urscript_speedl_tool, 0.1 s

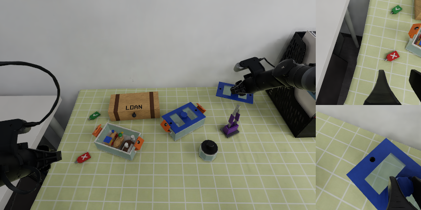R 292 482 516, -26 78 57, 91 0 40, 24. L -300 402 203, -11 81 57, 98 0 19, 37. Camera 567, -2 74 67, 100 3 0

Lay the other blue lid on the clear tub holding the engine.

speedl(in_tool([0.032, -0.119, -0.035, -0.03, 0.01, 0.00]), a=5) # right
rq_move(226) # right
speedl(in_tool([0.014, -0.095, 0.006, 0.23, 0.01, -0.33]), a=5) # left
rq_move(158) # left
